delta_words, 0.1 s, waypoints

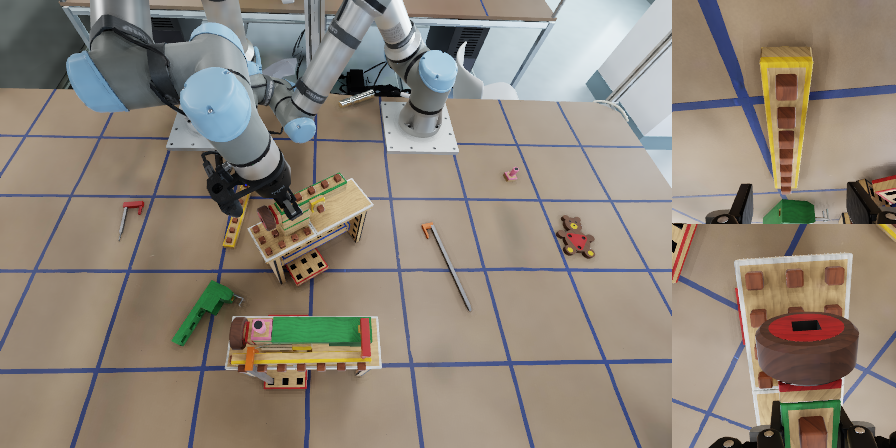R -68 555 358, 21 97 14, -52 -1 86, 32. L -240 733 535, -7 71 -70, 100 1 -10, 66. Camera 809, 4 87 50, 100 -4 0

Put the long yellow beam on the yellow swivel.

R right 0 tipaway 0 close 32 L left 3 down 9 near 3 tipaway 0 close 1
